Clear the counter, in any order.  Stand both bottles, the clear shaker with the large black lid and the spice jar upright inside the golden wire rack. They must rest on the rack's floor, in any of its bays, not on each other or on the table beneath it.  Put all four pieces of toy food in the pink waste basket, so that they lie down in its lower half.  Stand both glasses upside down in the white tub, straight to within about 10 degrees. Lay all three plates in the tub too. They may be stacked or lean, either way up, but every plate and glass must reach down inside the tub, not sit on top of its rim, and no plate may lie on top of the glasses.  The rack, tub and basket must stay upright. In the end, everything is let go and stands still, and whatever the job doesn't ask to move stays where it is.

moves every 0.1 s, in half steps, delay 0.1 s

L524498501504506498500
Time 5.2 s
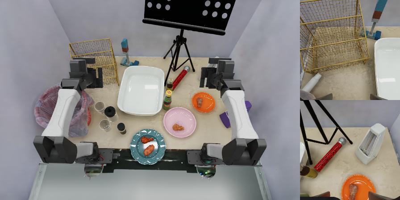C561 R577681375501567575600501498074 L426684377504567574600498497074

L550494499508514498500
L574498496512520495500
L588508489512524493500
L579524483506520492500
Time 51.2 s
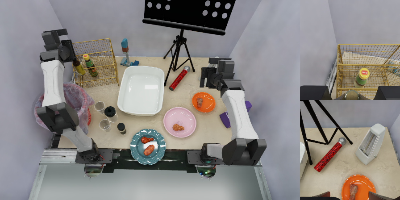C561 R577681375501566575600501498074 L395666407486557581598498519023

L500482494
L500482494
L494500496
L490518501
L490540497
L494554494
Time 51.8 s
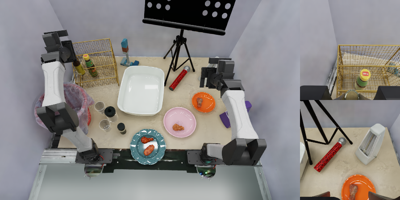C561 R577681375501566575600501498074 L394668408485555582598498519023

L499556490
L501550490
L501548490
L501544490502500502490
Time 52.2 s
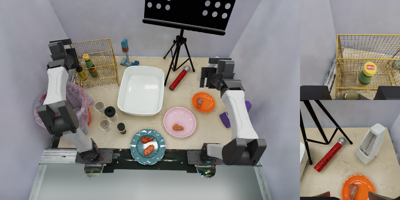C561 R577681375501566575600501498074 L393680408485556581598498519023

L501540488
L501520490
L502510492
L500504496504500502490
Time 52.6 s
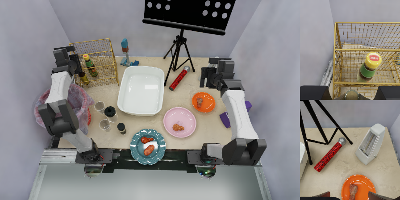C561 R577681375501566575600501498074 L393690407485558580598498519023

L500506496
L502508494
L500502494
L500500496
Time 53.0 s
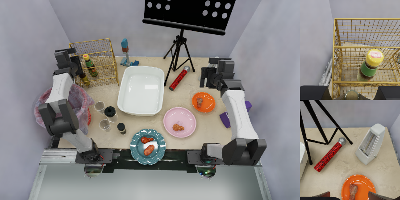C561 R577681375501566575600501498074 L393693406485557581598498519023

L500498498
L500502496
L502508494
L502510494
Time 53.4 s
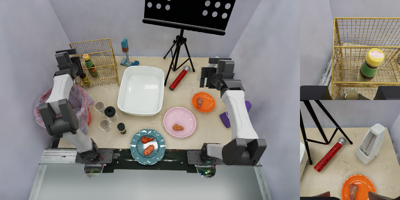C561 R577681375501566575600501498074 L393694407485556581598498519023

L502508494
L502508492
L502508492
L502508492
L502508492
L502508492
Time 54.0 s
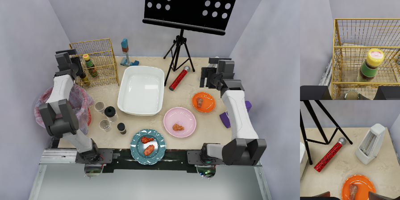C561 R577681375501566575600501498074 L393694407485555582598498519023

L502508494
L500508496
L500508496
L500508496
L500508496
L500508498
L500508498
L500508498
L500508498
L500508498
L500508498
L500508498
L500508498
L500506498
L500506498
L500506498
L500506498
L500506498
L500506498
L500502500498500500522
L498498502500500500522
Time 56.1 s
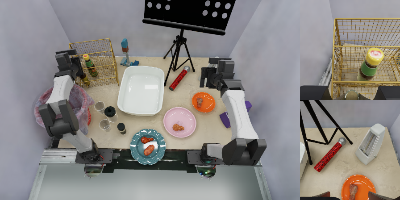C561 R577681375501566575600501498074 L393694406485555582598498519023

L498496502500500502520
L498488508
L501472490
L506456472
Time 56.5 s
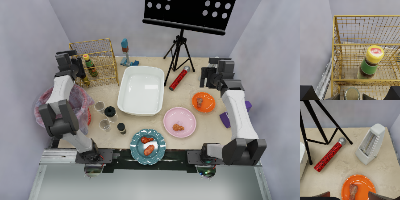C561 R577681375501566575600501498074 L394695406485556581598499519044

L511430455506502502500
L515406451510502501500
L534406460508508504500
L551416473504512506500
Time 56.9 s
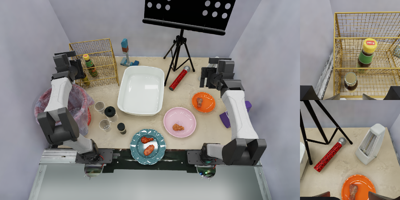C561 R577681375501566575600501498074 L396691397486560579598499518044

L554424491506514508500
L568428500506520508500
L574432496507522510500
L576436494505522510500
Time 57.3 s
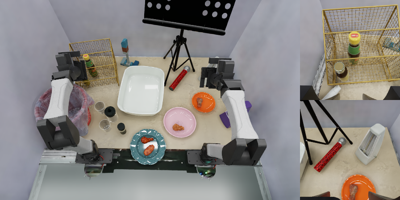C561 R577681375501566575600501498074 L404686390491565576599500511044

L580442491505524510500
L580446489505524510500
L576452490504522508500
L578456490504522508500
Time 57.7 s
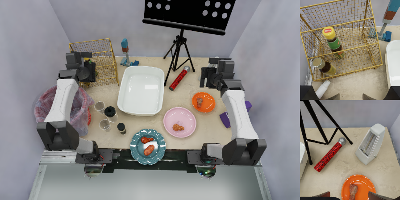C561 R577681375501566575600501498074 L419685385501571571600504495044

L578458490504522508500
L577460488504522508500
L577460488504522506500
L579462485504522506500
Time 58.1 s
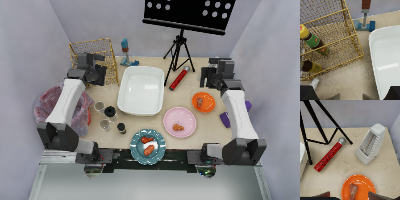C561 R577681375501566575600501498074 L432686380508576565598507480044

L577464488504520504500
L579470487504520504500
L581474487502520502500
L581480487500520502500
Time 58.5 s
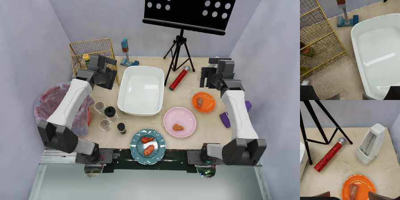C561 R577681375501566575600501498074 L444687374514579559594509466044

L583484487500520502500
L585492487498520502500
L583496485496518500500
L585494485498518500529
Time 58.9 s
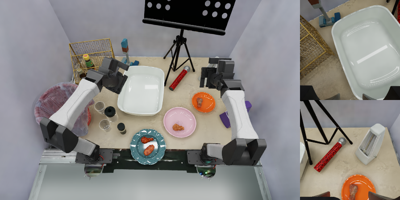C561 R577681375501566575600501498074 L455688369519582554588510454044

L587494483498518500529
L587494481498518500515
L587496481498518498500
L589498479496518498500
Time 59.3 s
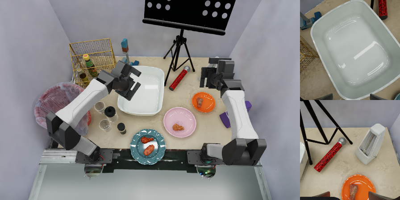C561 R577681375501566575600501498074 L469691362523586545580510440073

L589498479496518498500
L591500477496518498500
L593502475498518496500
L591502473498518496500
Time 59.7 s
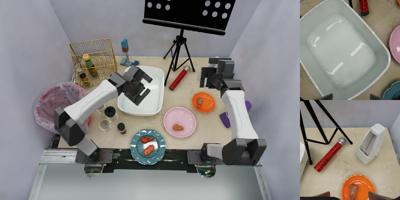C561 R577681375501566575600501498074 L480694356526589538571509430073

L592504471496520496500
L594504471496520496500
L594506469496520496500
L594508465496520494500
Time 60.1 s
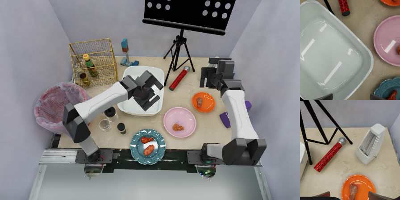C561 R577681375501566575600501498074 L492697350528591531562508422073

L594510463494520494500
L594510463494520494500
L596514460494520494500
L596516456494520494500
